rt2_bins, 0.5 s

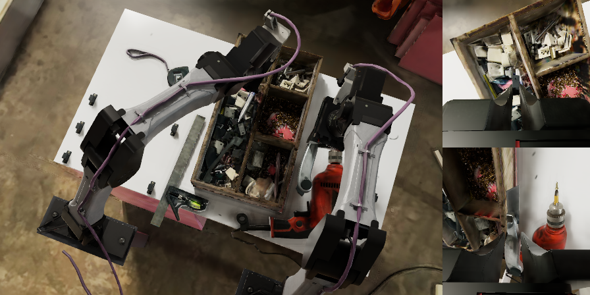R 367 -186 117, 16 26 -95, 5 -97 -25, 25. L 473 -3 106, 58 -21 -79, -31 -95 2, 10. Camera 55 -72 1112, 22 8 -97, 35 -94 0

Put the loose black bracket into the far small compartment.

0 128 128 128 128 128 128 255 151 93 121 130 119 101 255
